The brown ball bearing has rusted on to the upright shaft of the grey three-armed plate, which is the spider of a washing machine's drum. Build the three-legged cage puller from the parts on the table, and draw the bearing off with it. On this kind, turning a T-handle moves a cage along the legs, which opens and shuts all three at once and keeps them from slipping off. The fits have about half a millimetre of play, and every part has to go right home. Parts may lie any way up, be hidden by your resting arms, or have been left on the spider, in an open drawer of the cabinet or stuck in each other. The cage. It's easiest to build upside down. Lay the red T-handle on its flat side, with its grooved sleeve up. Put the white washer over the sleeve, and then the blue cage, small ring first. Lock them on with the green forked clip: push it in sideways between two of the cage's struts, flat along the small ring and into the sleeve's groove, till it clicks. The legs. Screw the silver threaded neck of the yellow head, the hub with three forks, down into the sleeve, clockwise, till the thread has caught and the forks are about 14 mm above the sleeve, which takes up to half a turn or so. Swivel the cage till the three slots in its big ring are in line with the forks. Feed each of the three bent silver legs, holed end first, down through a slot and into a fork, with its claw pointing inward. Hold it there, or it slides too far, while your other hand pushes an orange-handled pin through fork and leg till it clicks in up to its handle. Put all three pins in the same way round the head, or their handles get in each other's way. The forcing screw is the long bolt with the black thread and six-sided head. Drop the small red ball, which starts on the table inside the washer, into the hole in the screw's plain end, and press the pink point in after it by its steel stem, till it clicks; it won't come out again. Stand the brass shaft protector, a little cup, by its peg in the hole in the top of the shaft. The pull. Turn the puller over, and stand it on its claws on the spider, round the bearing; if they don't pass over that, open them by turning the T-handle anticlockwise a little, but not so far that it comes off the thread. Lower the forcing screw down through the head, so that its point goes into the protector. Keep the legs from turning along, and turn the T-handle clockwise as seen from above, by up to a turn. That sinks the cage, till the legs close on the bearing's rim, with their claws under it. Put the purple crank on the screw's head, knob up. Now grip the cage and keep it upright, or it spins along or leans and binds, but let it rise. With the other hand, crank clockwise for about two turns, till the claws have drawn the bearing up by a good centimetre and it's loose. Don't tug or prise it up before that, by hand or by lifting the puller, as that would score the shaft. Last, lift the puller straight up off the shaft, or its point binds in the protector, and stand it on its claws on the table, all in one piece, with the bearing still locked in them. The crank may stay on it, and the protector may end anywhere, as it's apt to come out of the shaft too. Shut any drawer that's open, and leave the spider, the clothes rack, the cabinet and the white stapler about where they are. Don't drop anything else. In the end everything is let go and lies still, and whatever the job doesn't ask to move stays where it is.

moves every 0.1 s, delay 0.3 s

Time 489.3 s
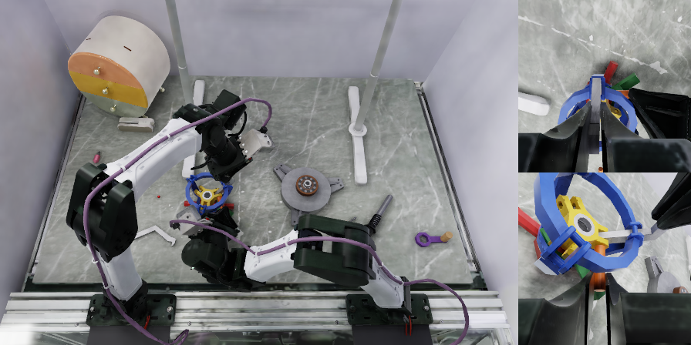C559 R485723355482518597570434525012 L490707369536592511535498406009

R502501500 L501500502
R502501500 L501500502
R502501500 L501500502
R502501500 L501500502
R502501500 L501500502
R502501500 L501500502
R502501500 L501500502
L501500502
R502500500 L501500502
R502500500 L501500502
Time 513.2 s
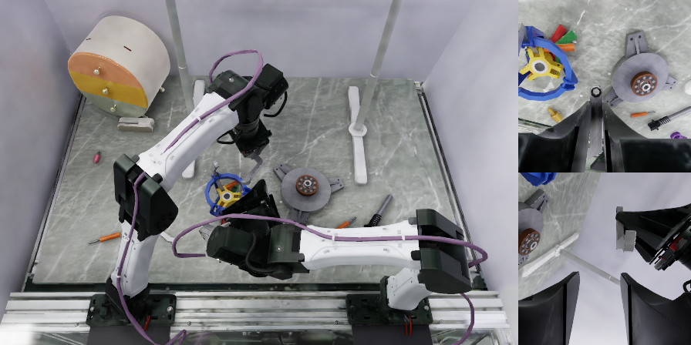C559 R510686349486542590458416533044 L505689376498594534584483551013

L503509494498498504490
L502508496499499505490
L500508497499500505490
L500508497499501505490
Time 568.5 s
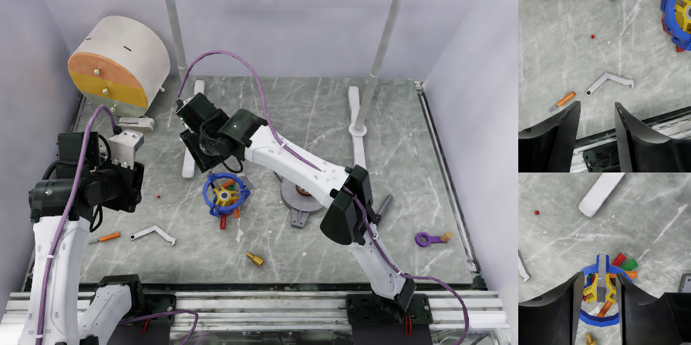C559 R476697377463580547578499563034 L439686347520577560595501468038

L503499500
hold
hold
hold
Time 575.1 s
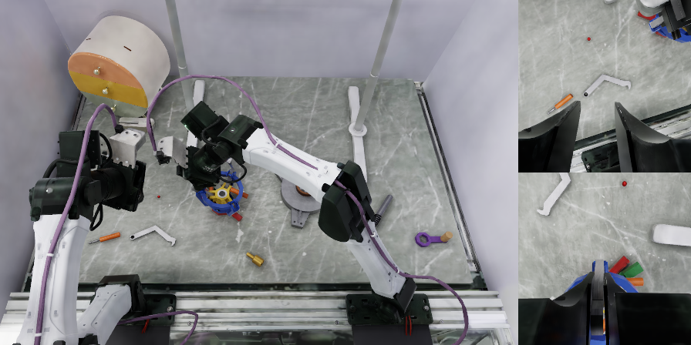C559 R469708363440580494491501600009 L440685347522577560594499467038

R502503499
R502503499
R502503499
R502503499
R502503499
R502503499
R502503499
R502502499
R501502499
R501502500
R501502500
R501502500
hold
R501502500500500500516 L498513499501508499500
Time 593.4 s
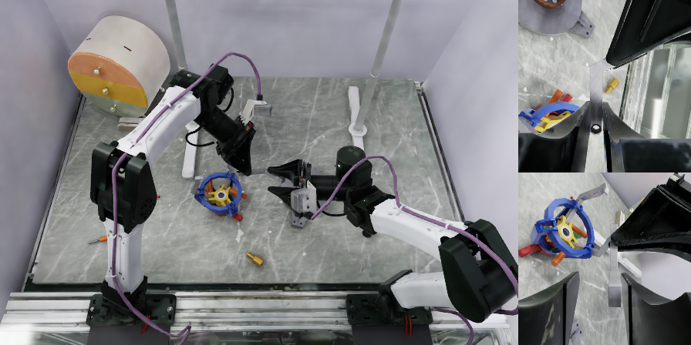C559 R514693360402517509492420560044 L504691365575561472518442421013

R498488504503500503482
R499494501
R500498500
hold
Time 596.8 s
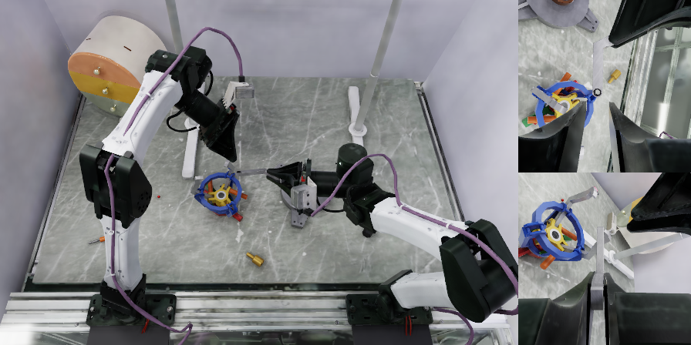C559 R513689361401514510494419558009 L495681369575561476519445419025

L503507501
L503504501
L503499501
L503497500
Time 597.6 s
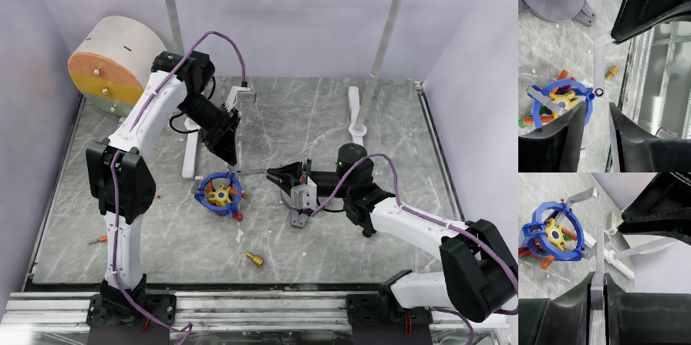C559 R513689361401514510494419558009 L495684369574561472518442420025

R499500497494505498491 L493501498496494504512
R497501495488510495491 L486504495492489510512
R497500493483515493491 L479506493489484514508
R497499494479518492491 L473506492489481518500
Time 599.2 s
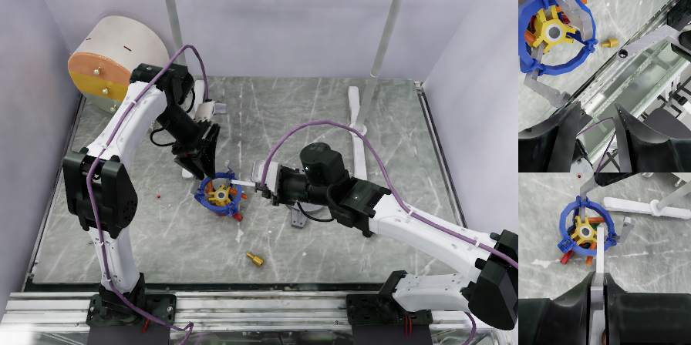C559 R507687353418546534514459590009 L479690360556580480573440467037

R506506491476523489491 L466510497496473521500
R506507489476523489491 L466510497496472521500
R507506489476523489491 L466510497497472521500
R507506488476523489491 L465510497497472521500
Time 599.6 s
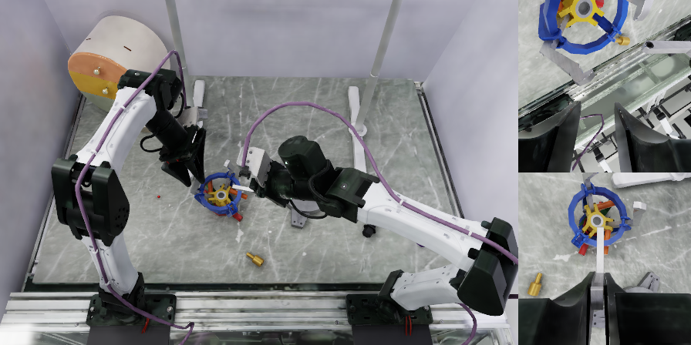C559 R505688351429560536528478593009 L472692358547587483586451489037

R508506487476522489491 L465511496497472521500
R508505486477522489491 L465512496498471521500
R508505485477522488491 L465513496498471521500
R508505484477522488491 L464512496499471521500
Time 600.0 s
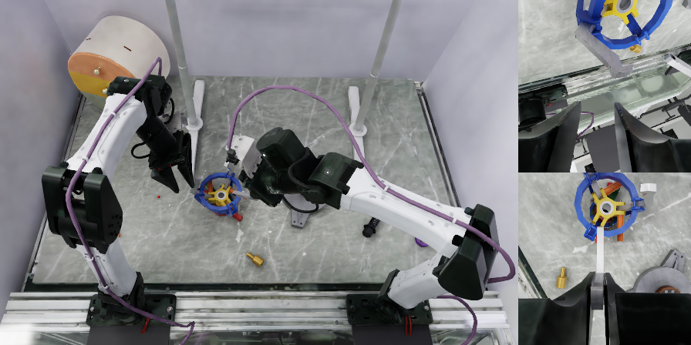C559 R504688349440573533543495590009 L465694355537592487593465513037

R507507486478520488491 L464512497499471521500
R507510488479519488491 L464513496499471522500
R506514494484514491491 L464514496500470522500
R504516499489510493491 L463514496500470522500
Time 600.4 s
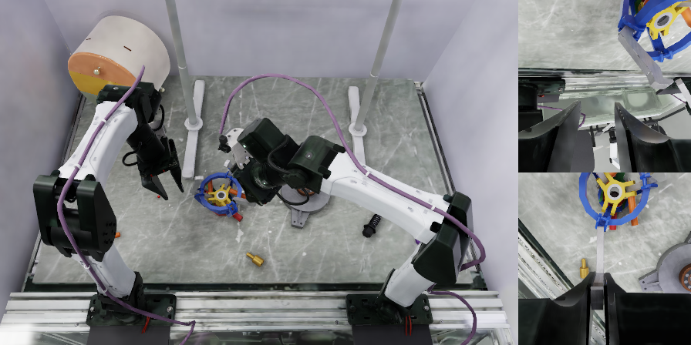C559 R502688347451583527559509581009 L458697353526596489591479536037

R506512498493506495491 L463514496501470522500
R505505499496504497491 L462513496502470522500
R506500499497503498491 L462514495502470522500
R506498499498503499491 L462514495502470522500
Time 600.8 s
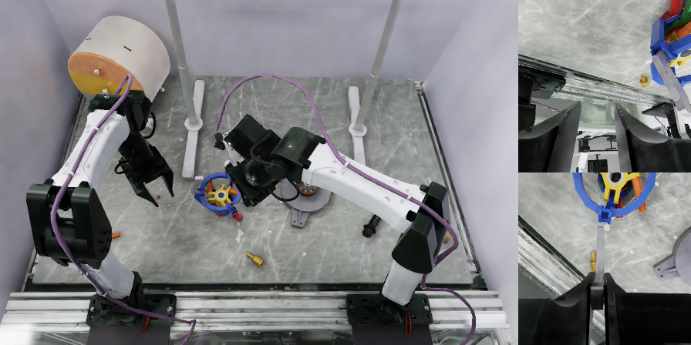C559 R501693346461590520568514572009 L451700350515598489581494558037

R506498499498502499491 L462515495503470523500
R506498499498502499491 L461515495503471523500
R506498499498502499491 L461515495504471523500
R505498500 L460514495504470523500
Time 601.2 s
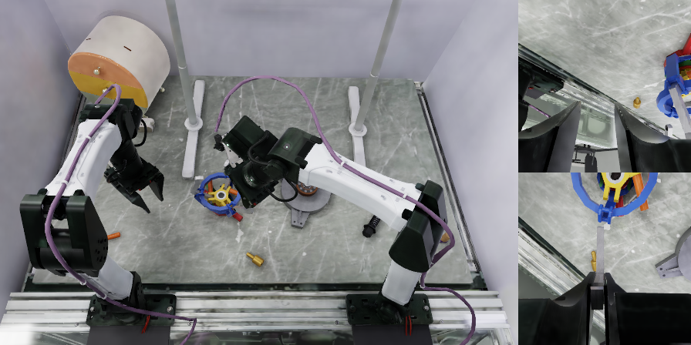C559 R501694346461590519569514571009 L445704348504599490565505576037

R503497500 L459515495505470524500
R501498500 L459515494505470524500
R500498500 L459515494505471525500
L458514494506471525500
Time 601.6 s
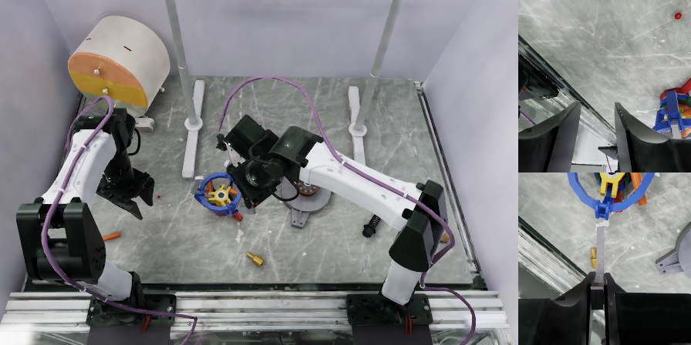C559 R502694346463591518570515570009 L438708345493599489543513589037

L458514494506471525500
L457514494507471526500
L457514493508471526500
L456513493508472526500
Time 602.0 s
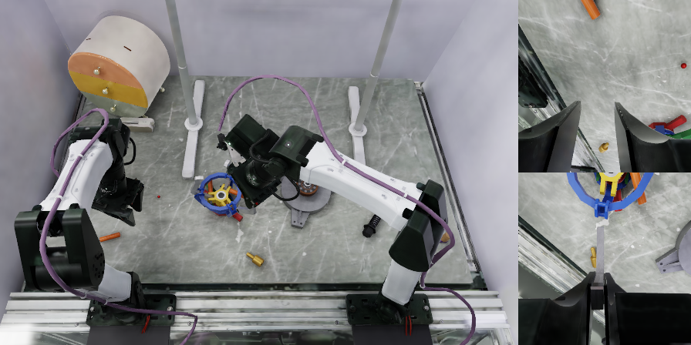C559 R502694346463591518570515569009 L431713343480597487515516598037

L456512493508472526500
L458510494508474526500
L463508495507479523500
L469508496506485520500
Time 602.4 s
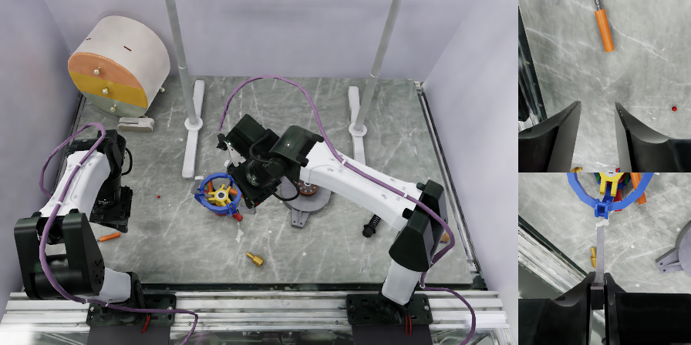C559 R502694346463591518570515569009 L424717340471594485492514599037

L473507498505489517500
L476507498504492515500
L478507498503494513500
L478507497502494512500
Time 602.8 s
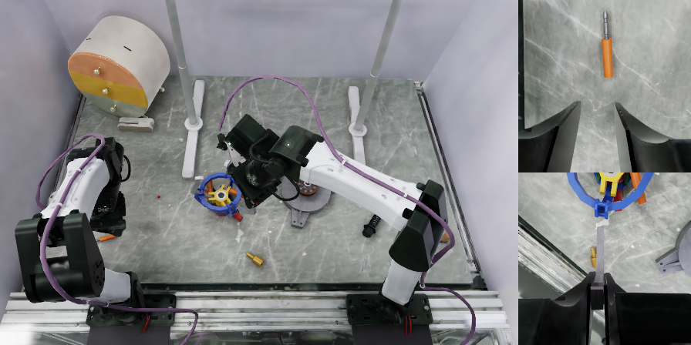C559 R502694346463591518570515569009 L420721339463591482474508596037

L479508496502495512500
L479508496501495512500
L480506495500496512500
L481502496500496512500
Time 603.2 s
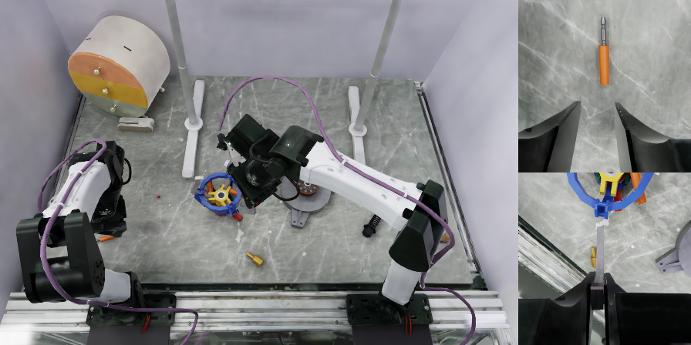C559 R502694346463591518570515569009 L418724340461591483470505595037

L481501496500496511500
L482501494499497511500
L482501494499497511500
L482501493498497511500
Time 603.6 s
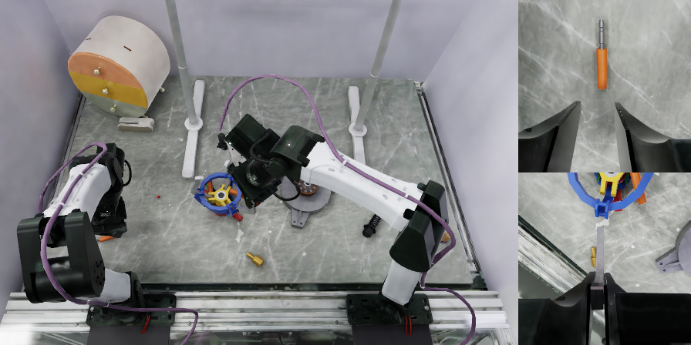C559 R502693346463591518570515569009 L418725340460590484469503595037

L483500495499497510500
L486498497499498508500
L489498498499499506500
L493498499499500504500
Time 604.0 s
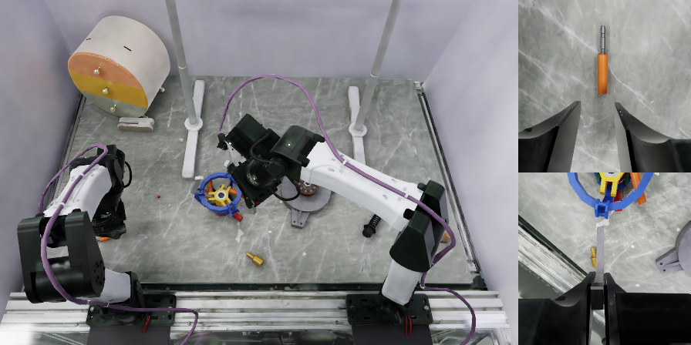C559 R502693346463591518570515569009 L416726339458589483467502594037

L497499499
hold
hold
hold
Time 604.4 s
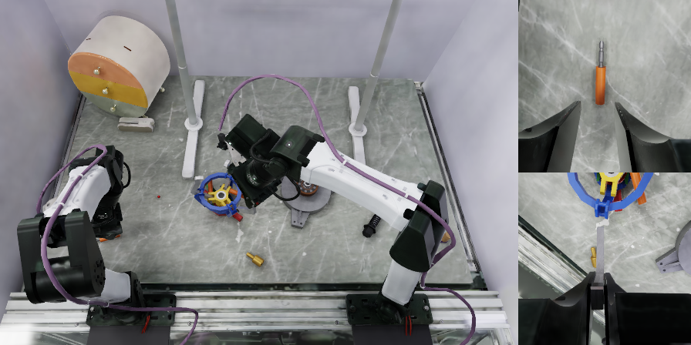C559 R502693346463591518570515569009 L413725339453586482466500594037

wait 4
L503509501
L503516503500502499500
L503519503
L502517505
L502514507503501499500
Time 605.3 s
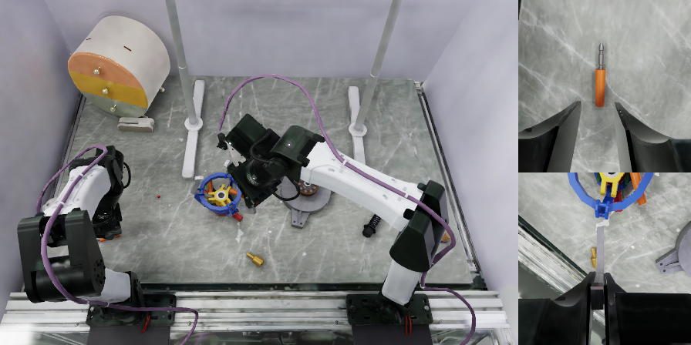C559 R502693346463591518570515569009 L413726338452586481466501594037

L502512507503501499500
L502511505
L503510505
L503510504
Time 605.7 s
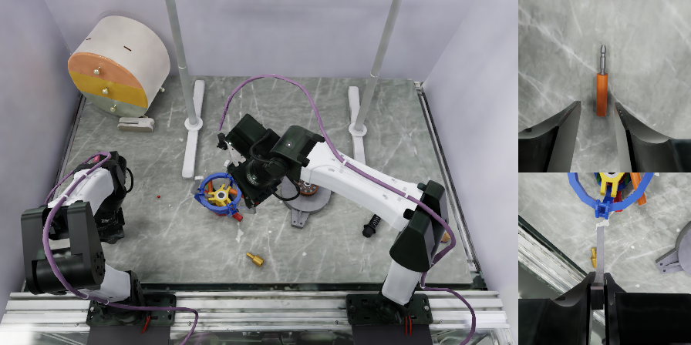C559 R502693346463591518570515569009 L413732338452586481466502594037

L503510504
L503508504
L503505504
L503503504
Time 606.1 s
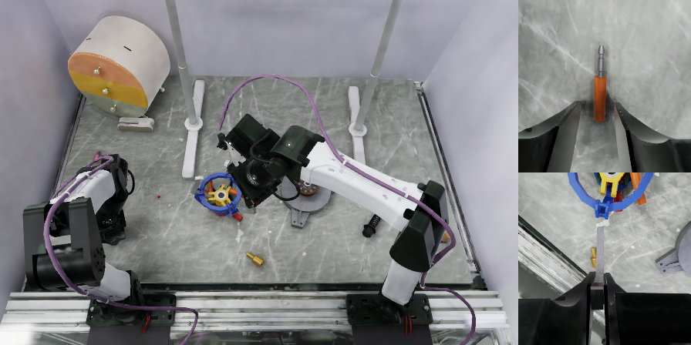C559 R502693346463591518570515569009 L413734338452586481466502594037

L503503504501501499484
L503503504502501499484
L503503503501501499489
L504502500
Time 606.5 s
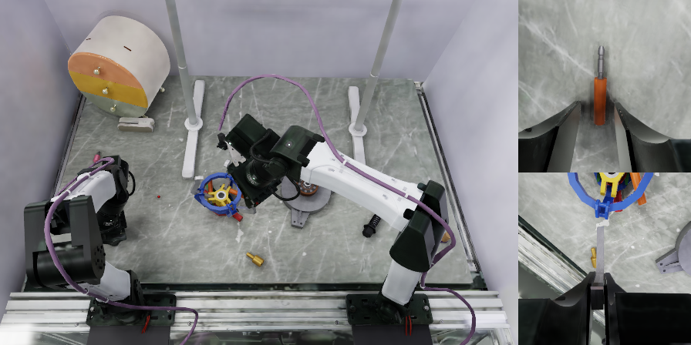C559 R502693346463591518570515569009 L413736338452586481466501594035

L504502498
L504502498
L504502498
L504502498
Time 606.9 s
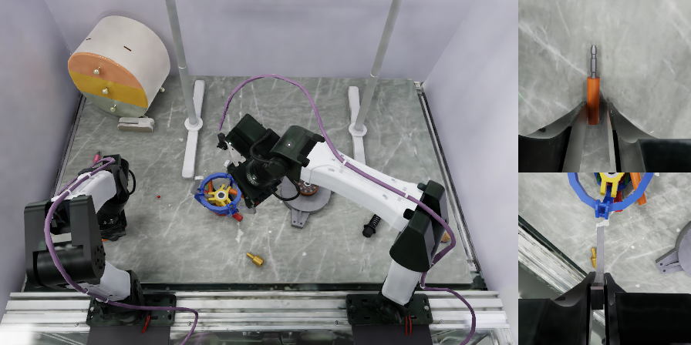C559 R502693346463591518570515569009 L413736340451586483466499594022

L503502498499500498478
L503502498499500498478
L503502496498500498487
L503502495498500498489
L503502495498500498489
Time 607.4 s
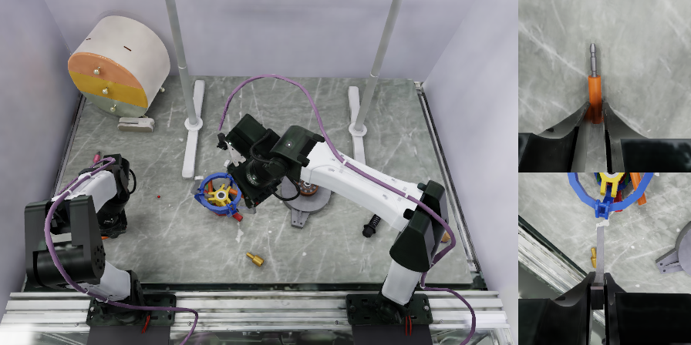C559 R502693346463591518570515569009 L413736341450585485466498594012

L503502495498500498489
L503502495
L503502495
L503502496
L503502496
L503502496
L503502496
L502502495
L503502496
L502496497
L502491498500500499490
L501476499
L501461499
L501461502499507505490
L501467506499514511490
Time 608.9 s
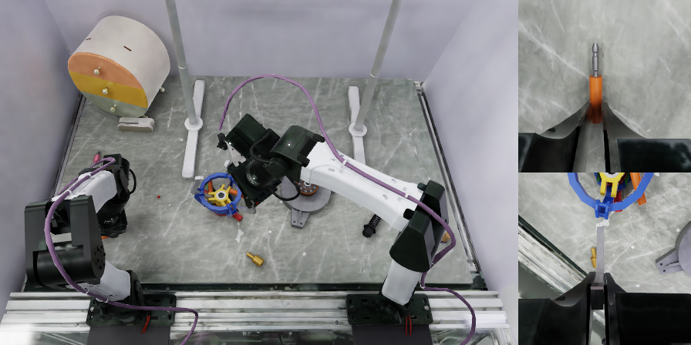C559 R502693346463591518570515569009 L413736340452586484466499594011

L502479502495520516490
L498484500493521519490
L493485500494521521490
L492487499493521522490
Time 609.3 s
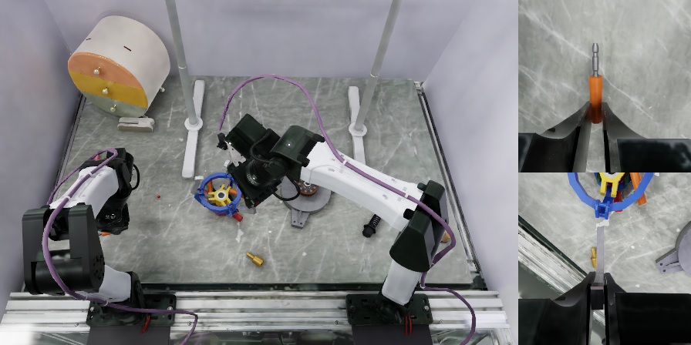C559 R502693346463591518570515569009 L417729341451586486474501597011

L492488499493522523490
L492487501493523523490
L492487502494523523490
L492486504494523523490
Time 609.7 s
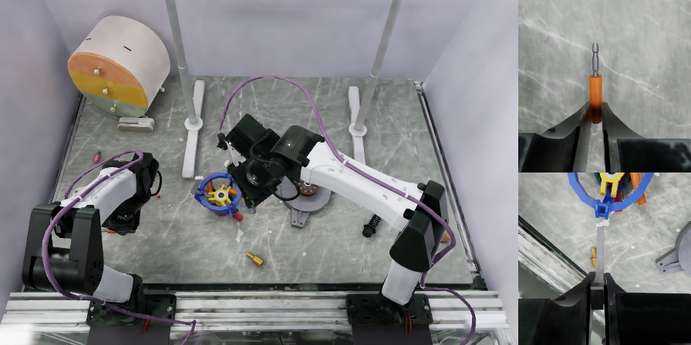C559 R502693346463591518570515569009 L421728341438578493496505600011

L494485505494523523490
L495484505495523523490
L496484506495524523490
L496484506496524523490
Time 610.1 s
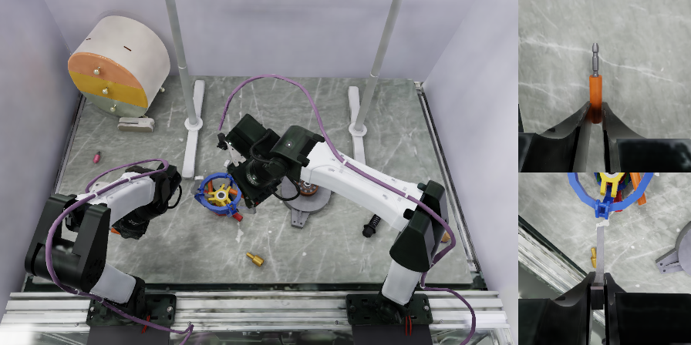C559 R502693346463591518570515569009 L423729340427568504518514597011

L497484508496524522490
L499483509496524522490
L501483510496524522490
L502483510496525522490
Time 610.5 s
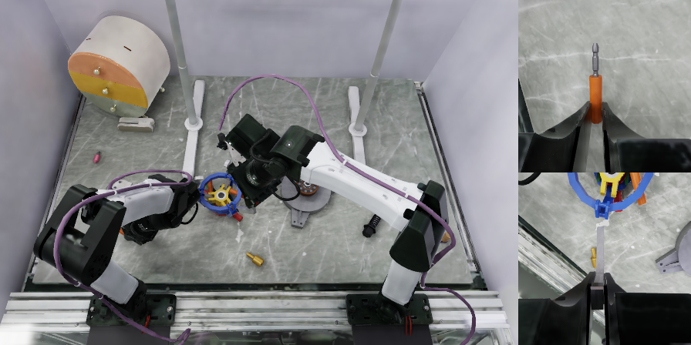C559 R502693346463591518570515569009 L425729339419557517537526589011

L503483509496525521490
L504482510497525521490
L506482511497525520490
L507483512496526521490
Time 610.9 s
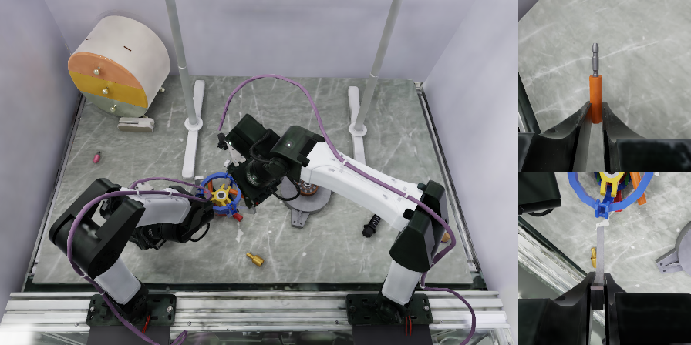C559 R502693346463591518570515569009 L427728339417546532551539576011

L508484512496526520490
L510484512496526520490
L513485512497526519490
L515485513497526518490
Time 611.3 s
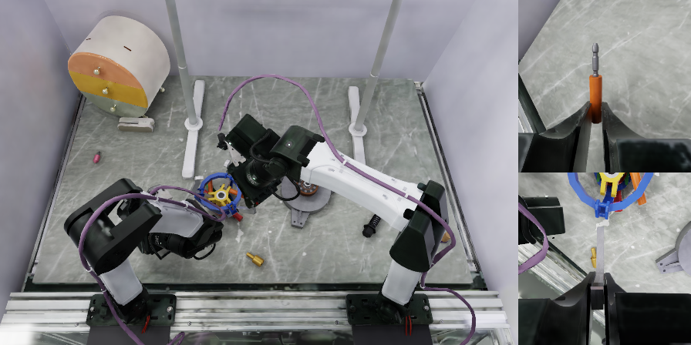C559 R502693346463591518570515569009 L430727339420536548560553560011

L516486513497526518490
L518487513497526517490
L520488513497527517490
L522489512497527516490
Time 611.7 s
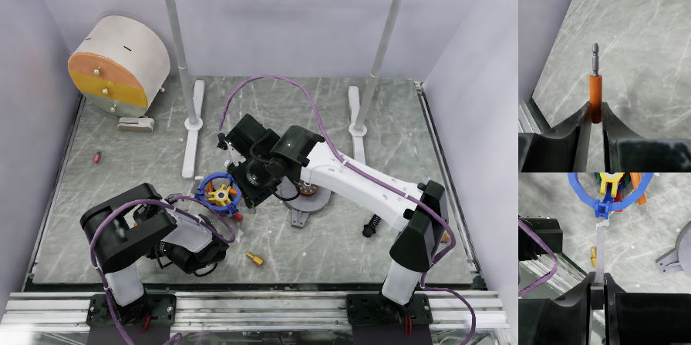C559 R502693346463591518570515569009 L433726339429529564563567540011

L524489512497527516490
L527489512498526515490
L529489512498526514490
L531489512498526513490
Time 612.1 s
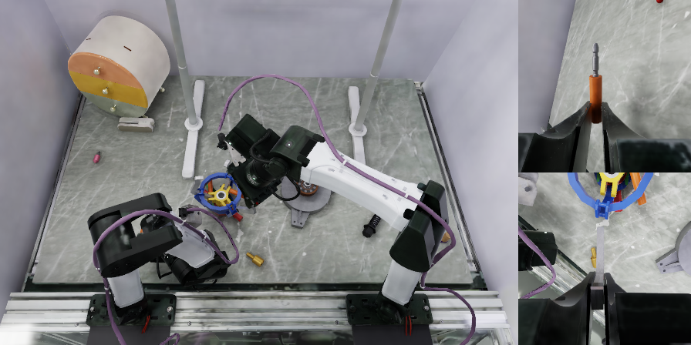C559 R502693346463591518570515569009 L437726339441525577558580518011

L533488511498526512490
L535488511499526512490
L539488510499526513490
L541487509499526513490
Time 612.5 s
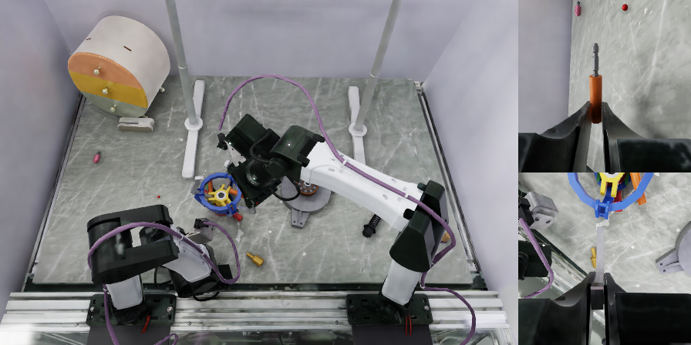C559 R502693346463591518570515569009 L442726339458526587547588497011

L549486508499525513490
L551485507500523511490
L545486506501517508490
L540487508503511504490
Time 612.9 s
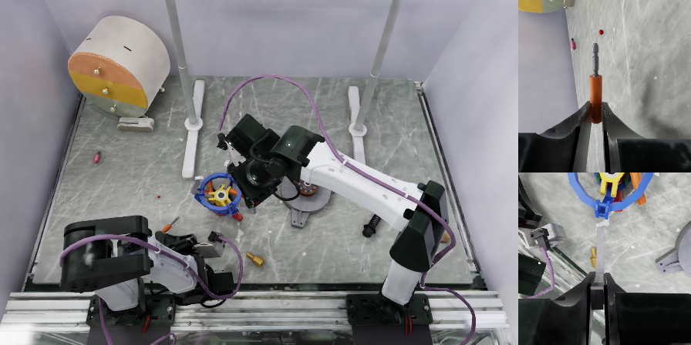C559 R502693346463591518570515569009 L450726340477530593530593478011

L536488510503505499490
L536488511504503496490
L534488511504501495490
L529489511504500494490
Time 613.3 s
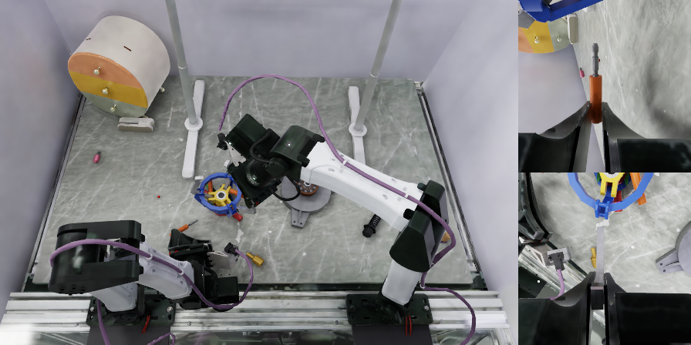C559 R502693346463591518570515569009 L460725340490531594513595470011

L523488512505499494490
L520488513505498493490
L520488513505498493490
L520488512505498493490
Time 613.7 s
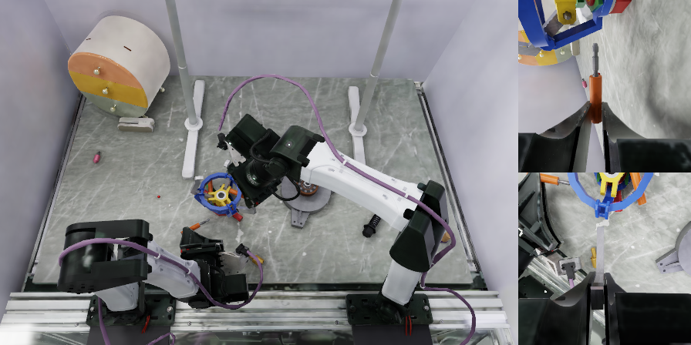C559 R502693346463591518570515569009 L466725342493532595510594469011

L520488512505498493490
L518487510505498492490
L515487509505498492490
L513487508505498492490
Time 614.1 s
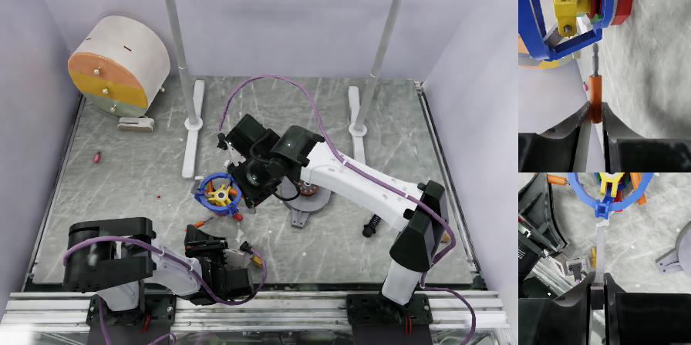C559 R502693346463591518570515569009 L469726343493532595509595469011

L512487507505497492490
L510488507505497492490
L509488507505497492490
L508488506505497493490
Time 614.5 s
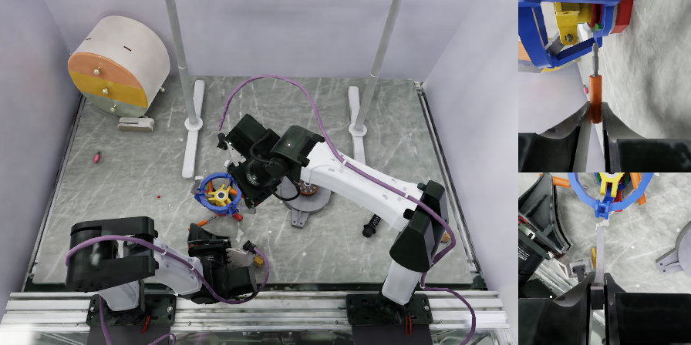C559 R502693346463591518570515569009 L470726344494532595508595469011

L506490504504498495490
L504491502504498497490
L500493501503499498490
L498495501
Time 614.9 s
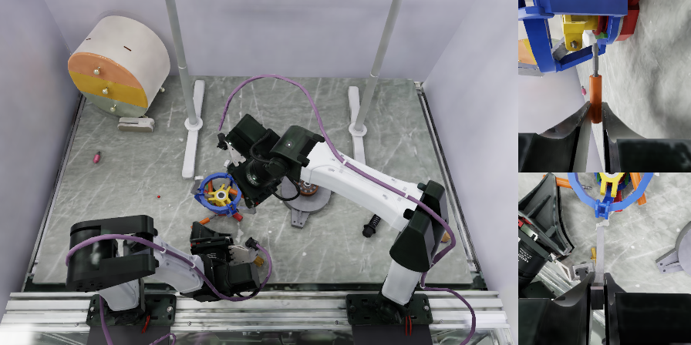C559 R502693346463591518570515569009 L473725345494531595514594470011

L497497500
L497499500
L497501500
L497502499
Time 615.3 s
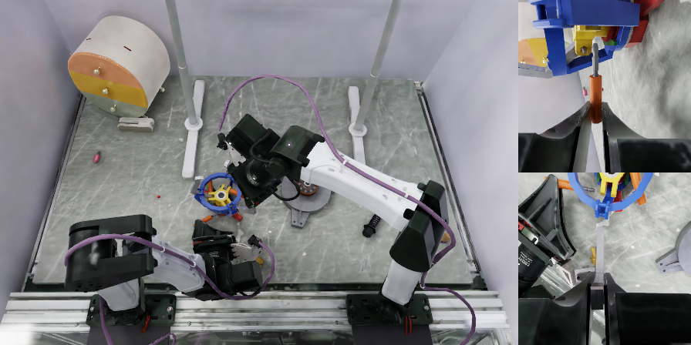C559 R502693346463591518570515569009 L474723346494529596516595472011

L497502499
L497502499
L498502499
hold
hold
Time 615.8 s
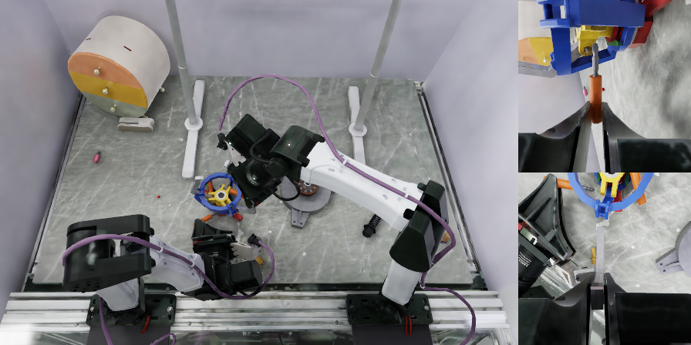C559 R502693346463591518570515569009 L473722346494528596517595473011

hold
R498503500
R496506501
R495506501
R493507502
R492508503
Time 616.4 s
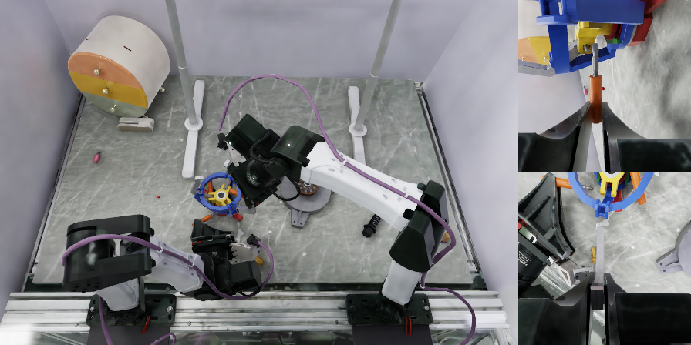C559 R502694346463591518570515569009 L473723346494528596516595473011

R492510503
R493511503
R493512503
R494511503
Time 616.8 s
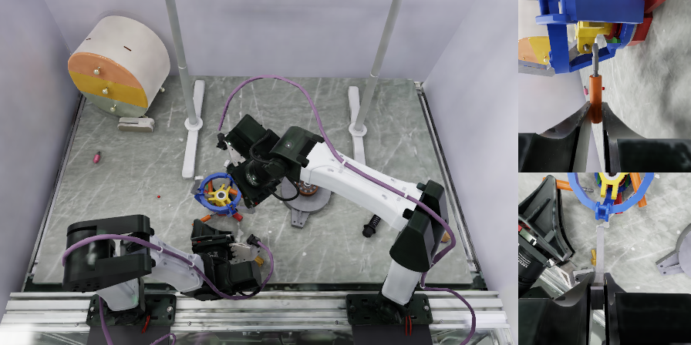C559 R502694346462590519570515570009 L473723346494528596516595473011

R494511503
R495509502
R496508502
R496508501
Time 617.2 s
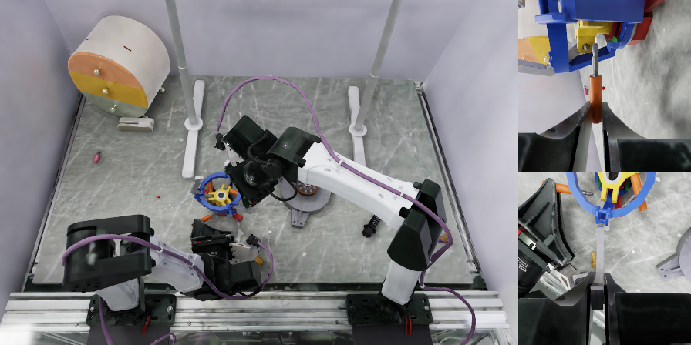C559 R501695347462590519570515570009 L473723346494528596516595473011

R496507501
R497508501
R497507501
R498504500
hold
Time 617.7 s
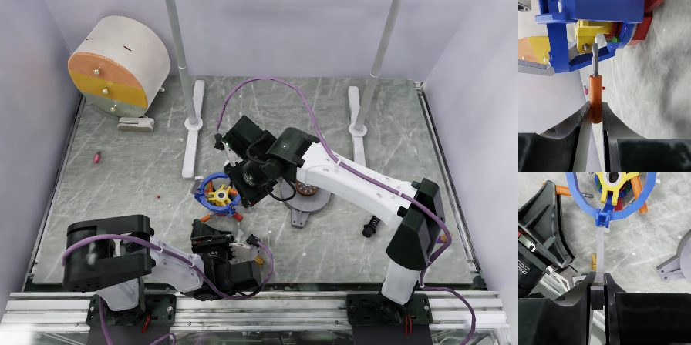C559 R500696347462590519570515570009 L473723346494528596516595473011

hold
hold
hold
R500499500
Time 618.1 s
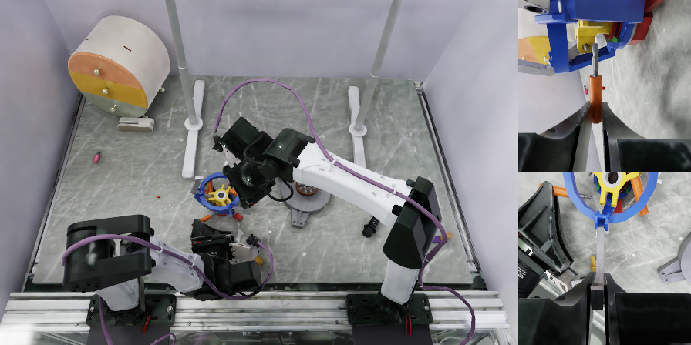C559 R500698348463591518570515569009 L473723346494528596516595473011

R500498501
R501498502
R500497502
R500497502
R500497502
R500497502
R500497502
R500497502
R500497502
R501497501
R501498501
R502500500
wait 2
